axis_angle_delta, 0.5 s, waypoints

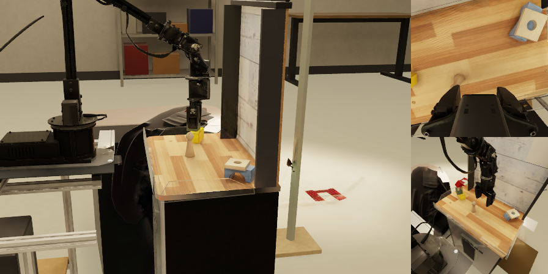R 266 -6 104, 0 -4 -100, -24 -97 4, 56. Camera 106 -993 375, 18 94 -30, 98 -18 0

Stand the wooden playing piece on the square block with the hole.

position: -0.6 4.5 -2.1; rotation: 0.05 -0.74 0.68 10.1
